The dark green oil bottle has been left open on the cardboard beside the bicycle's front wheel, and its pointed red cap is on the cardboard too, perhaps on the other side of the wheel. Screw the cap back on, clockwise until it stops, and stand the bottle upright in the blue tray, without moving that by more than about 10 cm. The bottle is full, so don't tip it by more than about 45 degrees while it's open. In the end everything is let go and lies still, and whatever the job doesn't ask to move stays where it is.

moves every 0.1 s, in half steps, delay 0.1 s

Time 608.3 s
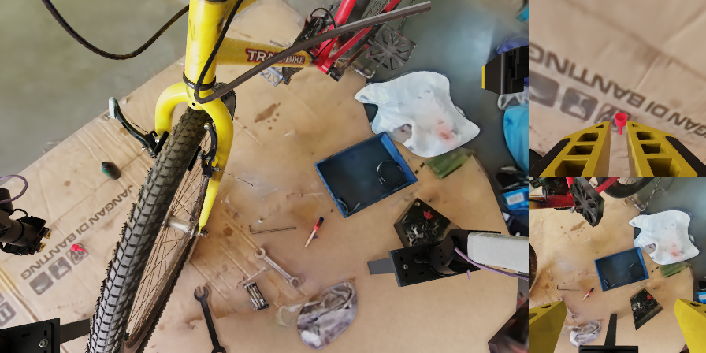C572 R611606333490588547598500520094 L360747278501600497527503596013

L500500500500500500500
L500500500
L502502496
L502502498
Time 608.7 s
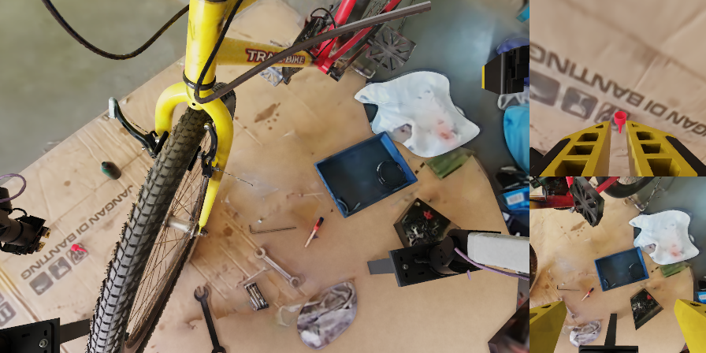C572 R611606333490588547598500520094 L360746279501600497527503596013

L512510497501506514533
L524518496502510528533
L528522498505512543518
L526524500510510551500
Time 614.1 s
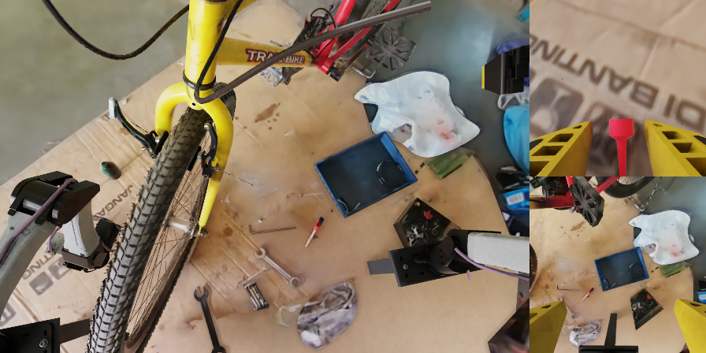C572 R612606333490588547598500520094 L374764275432571519529503596030

L500500502502502500482
L500500500500502500493
L500500500500502500493
L498500498500502500493
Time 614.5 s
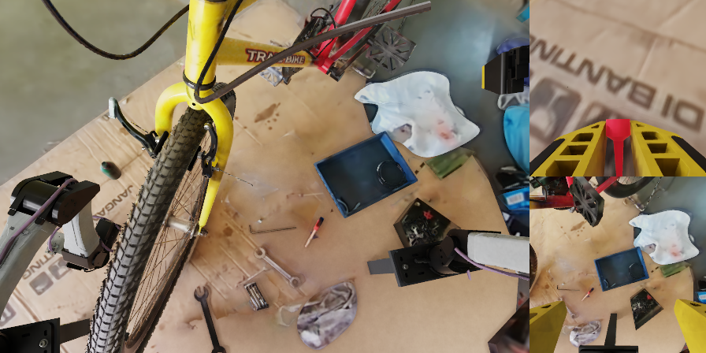C572 R612606333490588547598500520094 L374764275432571519530502595019

L498484498
L498470496
L498428498
L505392516
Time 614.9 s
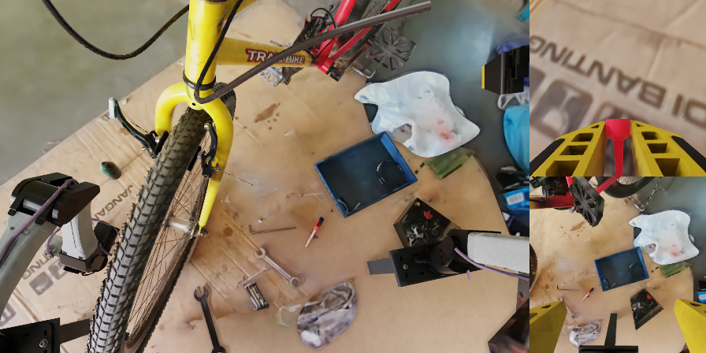C572 R612606333490588547598500520094 L372761270431571517530507595019

L511364537508498497490
L513362543510498497490
L508408529506498498490
L503454510
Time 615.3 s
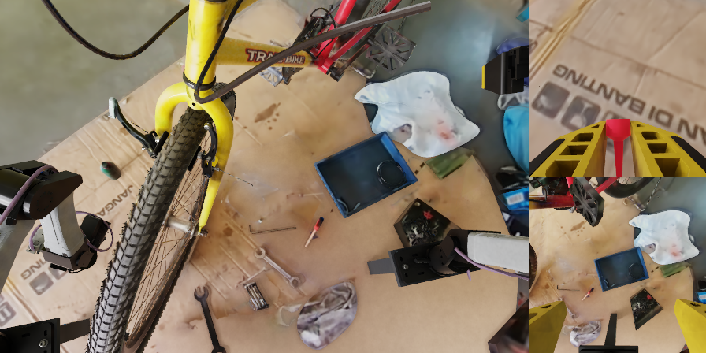C572 R612606333490588547598500520094 L374740276433571521530501595019

L498488498
L498494494
L500494498
L500494500
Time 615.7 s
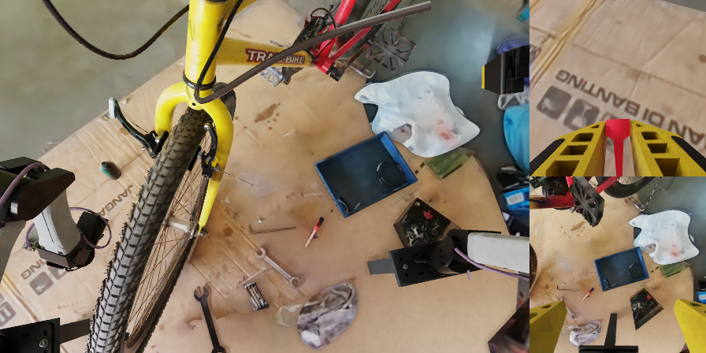C572 R612606333490588547598500520094 L374740275432571520530503595019

L500494502
L502494506
L501494508
L503496508
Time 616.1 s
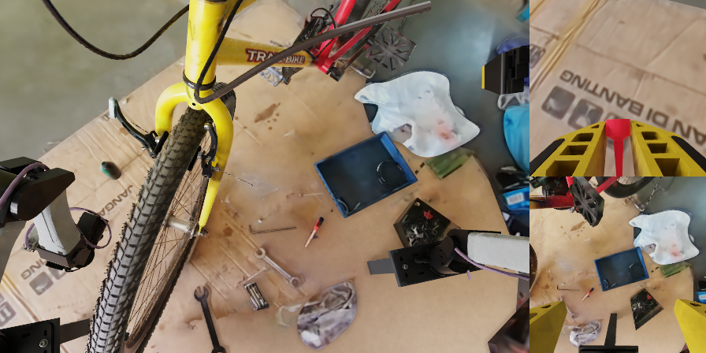C572 R612606333490588547598500520094 L373739275432571518530504595019

L502498506
hold
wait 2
L509472535501498490490
L519446568502496480490
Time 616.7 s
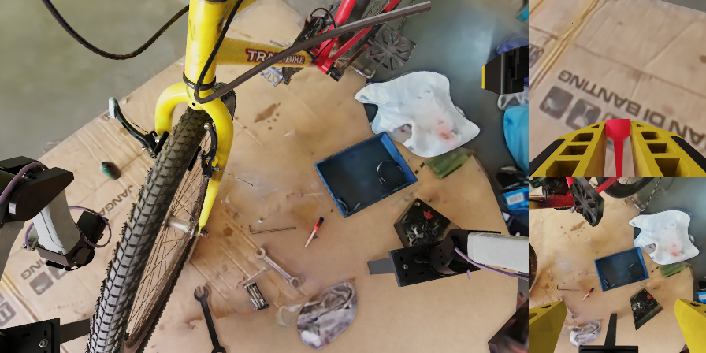C572 R612606333490588547598500520094 L374738276432571519530503595019

L527436590503492468490
L527448588499492460490
L522478550491496465490
L524500530483496461490
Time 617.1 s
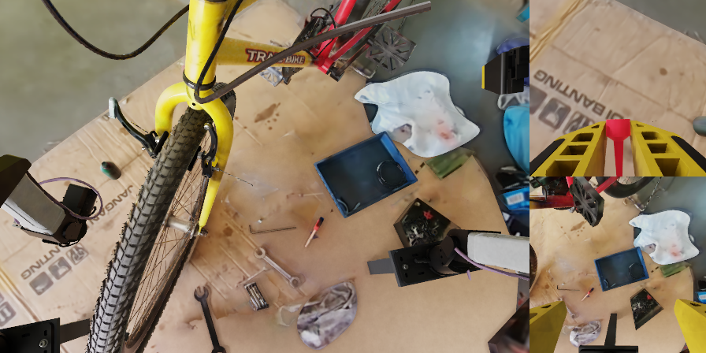C572 R612606333490588547598500520094 L376726292442578521523491597019

L528506526482496454490
L533506543486492447490
L538502557495492443490
L544508558497492442490
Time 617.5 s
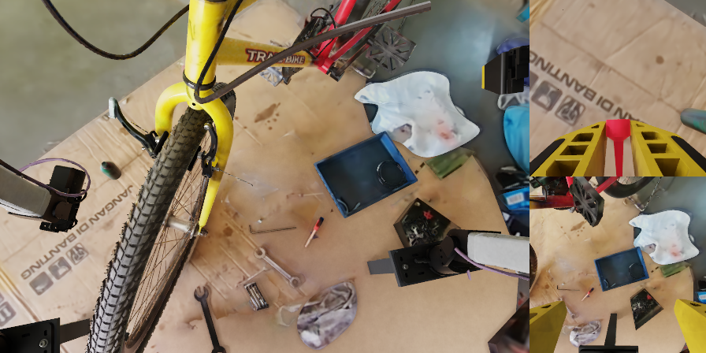C572 R612606333490588547598500520094 L378727298458590514516492598019

L546512552495492441490
L546516550495490439490
L546518552497488440490
L544524546497488440490
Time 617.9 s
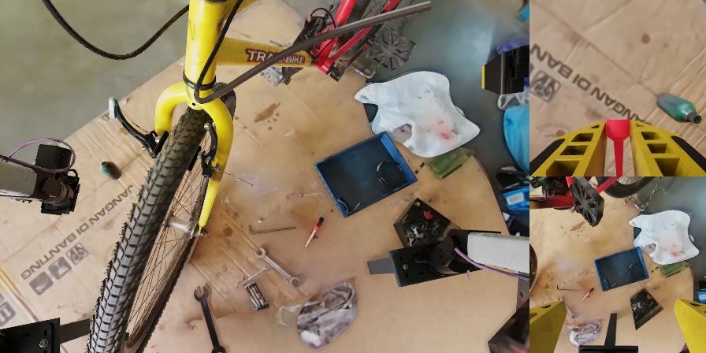C572 R612606333490588547598500520094 L382726308481597514507488599019

L545532538493488439490
L546538530491486439490
L546538532493486437490
L545532534495484437490
